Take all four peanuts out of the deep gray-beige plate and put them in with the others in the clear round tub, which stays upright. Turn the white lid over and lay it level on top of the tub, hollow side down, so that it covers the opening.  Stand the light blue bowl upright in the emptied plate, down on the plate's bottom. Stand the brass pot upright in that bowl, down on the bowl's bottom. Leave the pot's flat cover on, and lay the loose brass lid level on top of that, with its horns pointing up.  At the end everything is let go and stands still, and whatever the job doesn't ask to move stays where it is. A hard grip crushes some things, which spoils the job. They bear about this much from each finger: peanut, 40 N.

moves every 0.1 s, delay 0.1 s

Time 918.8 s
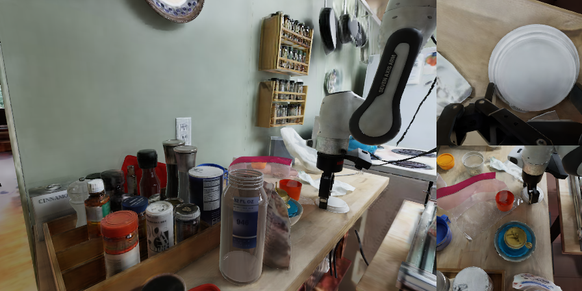C511 R586579409500600500444500417084e636417374

R501463501
R500444506
R498430511
R495425522
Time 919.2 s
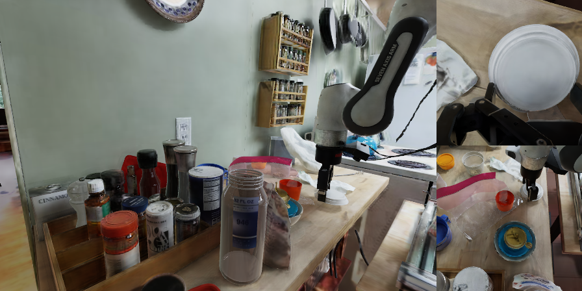C511 R585569411502600500443501418084e642416365

R492426530
R491440534
R491455536498498501490
R492467537497497500490
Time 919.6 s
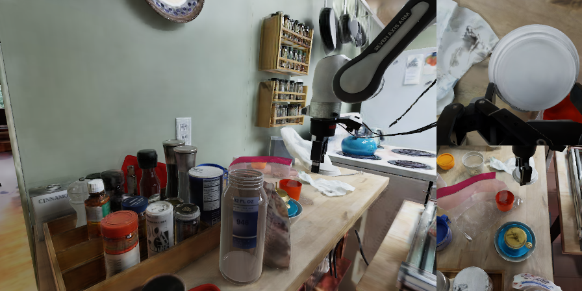C511 R582550422500600503442502418084e651416355

R491477539497497499490
R489483541496497499490
R487488542496497499490
R485493544496497499490
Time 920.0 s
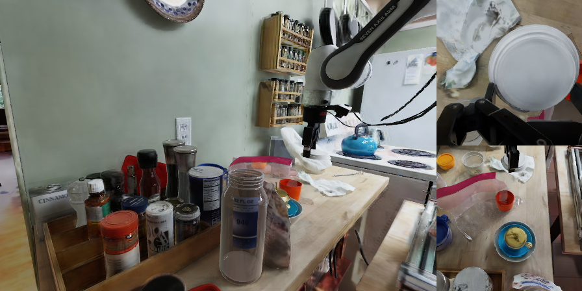C511 R579543434499600504442503418084e649416359

R485496545496497498490
R485497545496497498490
R484500546496497498490
R484501546496497499490
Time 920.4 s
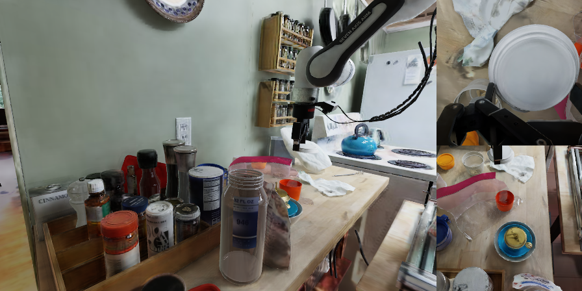C511 R575542448500600504442503418084e643416369

R484502546496497499490
R485506546496497499490
R485509546496497498490
R485512546496497498490
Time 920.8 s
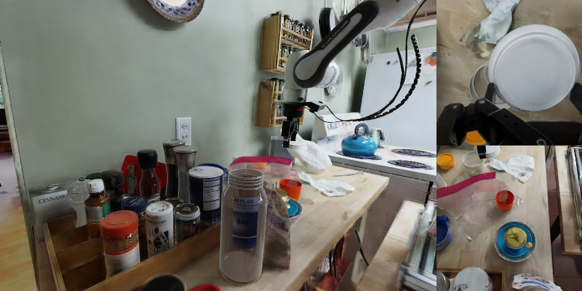C511 R571543462499600504442503419084e638418381

R485518543496497498490
R486524541496496499490
R490520529496496499490
R492523521497496499490
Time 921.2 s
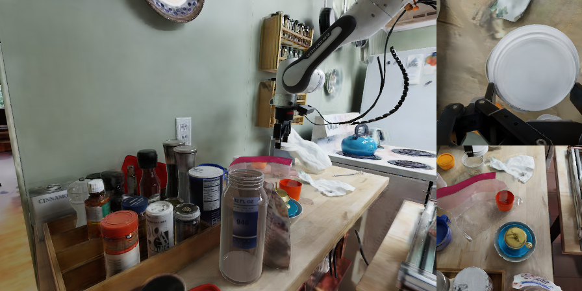C511 R567548474500600502442501418084e633422392

R494523516498497499490
R495518510499497499490
R496518507499497500490
R497517505
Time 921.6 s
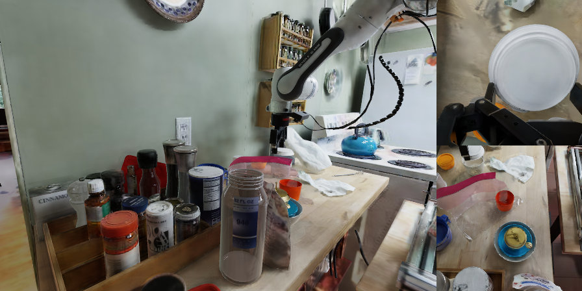C511 R566554477501600500443501418084e629426398

R498516503
R499514503
R499512503
R499511502
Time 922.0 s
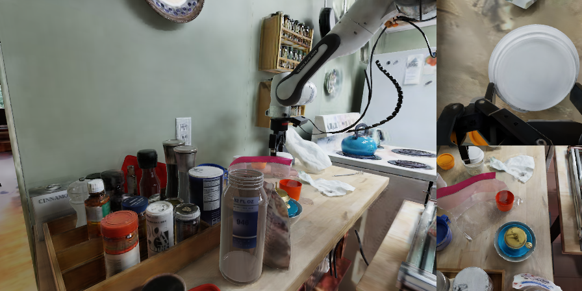C511 R566559477500600500443500418084e628427401

R499510502
R499510502
R499508502
R500505502
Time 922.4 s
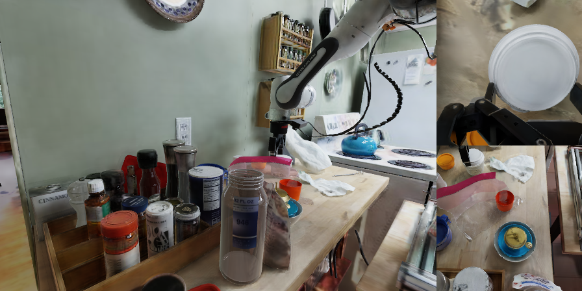C511 R566562477500600500443500418084e627428402

R500503502
R499501502
hold
hold
hold
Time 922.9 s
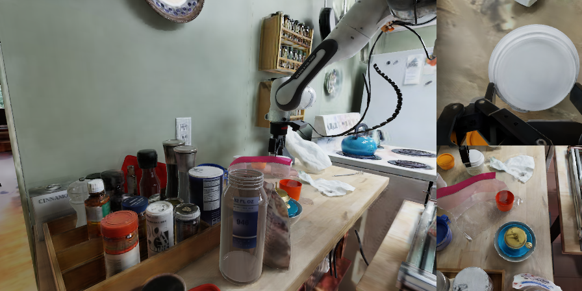C511 R566562478500600500443500418084e627429403

hold
hold
hold
hold
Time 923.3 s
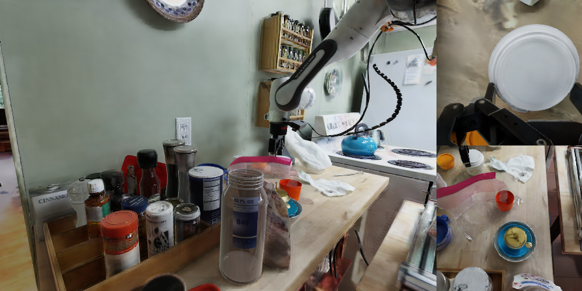C511 R565563478501600500445501417084e626429403

hold
hold
R500500499500500500514
hold
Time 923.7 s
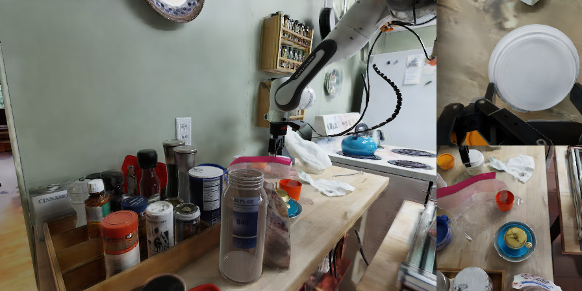C511 R565563478501600500445501417084e626429403

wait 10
R501494500
R501488500
R501474500
R501461499
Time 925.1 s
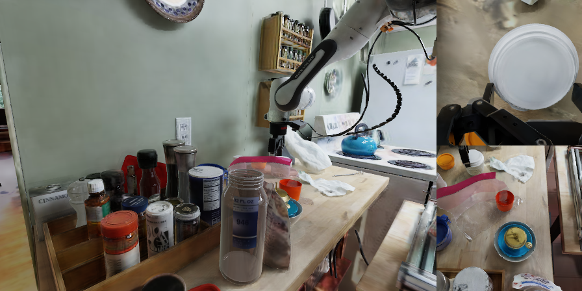C511 R565562479500600501445501417087e627428402

R502441497
R503427496
R503441494
R503460493
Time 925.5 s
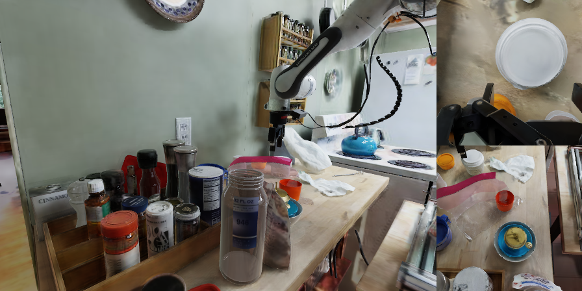C511 R565546480500600502445502417087e630425397

R503482492
R503496492497500499500
R503501493497500499500
R502500493497500499500
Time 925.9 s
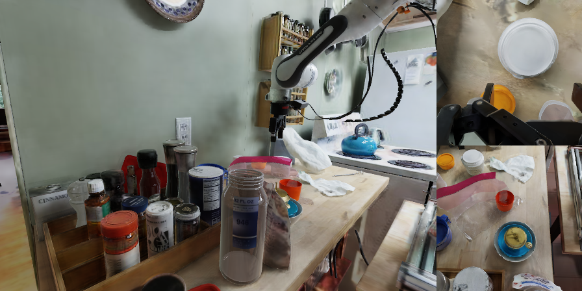C511 R565541479500600502445502417087e632423394

R502500495
R501499497
hold
hold
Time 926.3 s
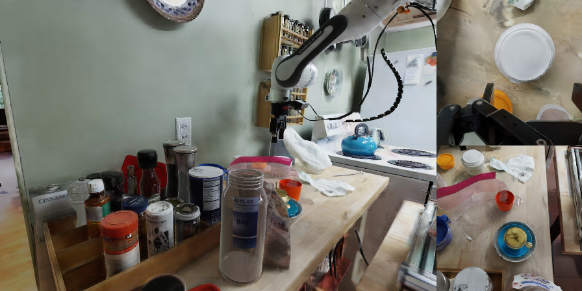C511 R565542478501600500445500417087e631423394

R500498501
R500498501
R500498502
R500498501
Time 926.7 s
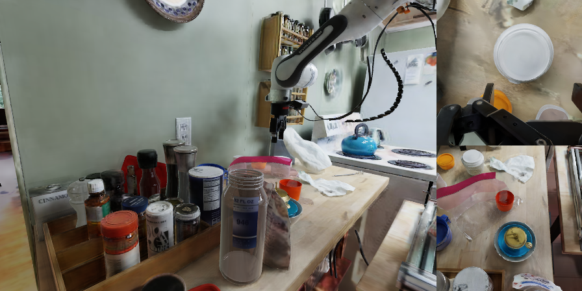C511 R565542478501600500445500417087e632423394

R500498501
hold
hold
hold
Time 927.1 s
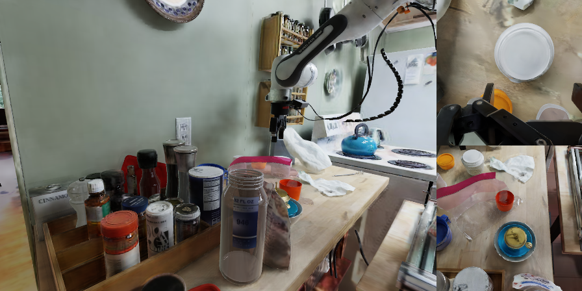C511 R565541478501600500445500417087e632423394

hold
hold
hold
hold
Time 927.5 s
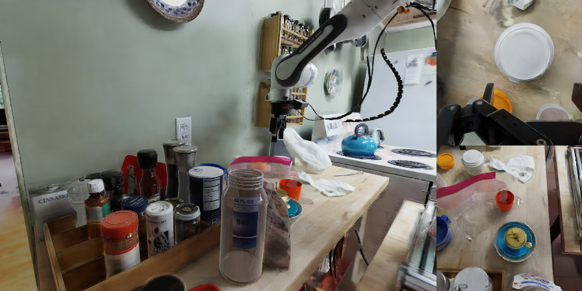C511 R565541478501600500445500417087e632423394

hold
hold
hold
hold
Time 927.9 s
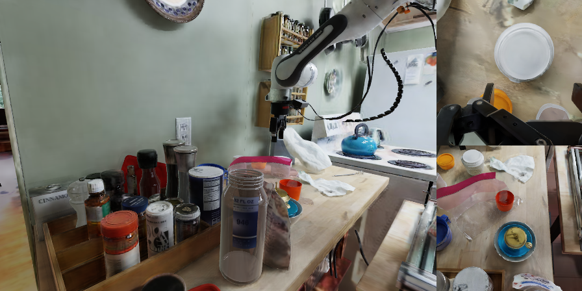C511 R565541478501600500445500417087e632423394

hold
hold
hold
hold
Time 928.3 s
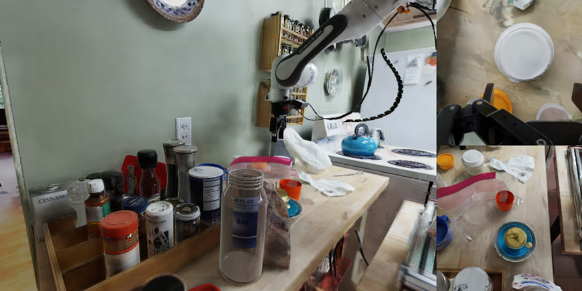C511 R565541478501600500445500417087e632423394

done
